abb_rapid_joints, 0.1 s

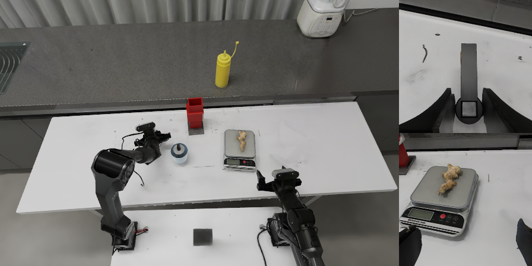R joints 4 11 -5 9 23 -6, 181 -266 135, 87 14 -47, 13 -99 -5, 92. L joints -22 106 -42 -53 -29 23, 420 217 47, 79 12 -60, 20 -98 7, 25. Camera -162 13 983, 53 -1 -85, -3 -100 -1
T_ROB_R: MoveAbsJ [4.0,11.4,-4.5,9.3,23.3,-5.9], vmax, fine, tool0;
T_ROB_R: g_MoveTo 92.2;
T_ROB_L: MoveAbsJ [-21.6,106.1,-42.5,-53.2,-29.4,23.1], vmax, fine, tool0;
T_ROB_L: g_MoveTo 25.3;

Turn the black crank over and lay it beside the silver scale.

T_ROB_R: MoveAbsJ [6.0,23.5,-13.4,16.2,26.2,-1.7], vmax, fine, tool0;
T_ROB_R: g_MoveTo 86.7;
T_ROB_L: MoveAbsJ [-21.6,101.7,-43.9,-55.6,-21.4,16.3], vmax, fine, tool0;
T_ROB_L: g_MoveTo 0.0;
